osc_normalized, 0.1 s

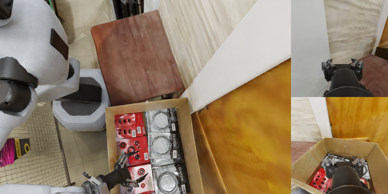R 410 -442 158, 75 32 -58, 38 -92 -2, 90. L 418 331 154, 92 -26 -30, -27 -96 1, 90. Camera 422 -354 976, 0 22 -98, 100 -2 0

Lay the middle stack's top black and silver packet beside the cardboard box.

[0.006, 0.008, -0.021, -0.031, 0.021, 0.037, -1.00, 0.000, 0.000, 0.000, 0.000, 0.000, 0.000, -1.00]
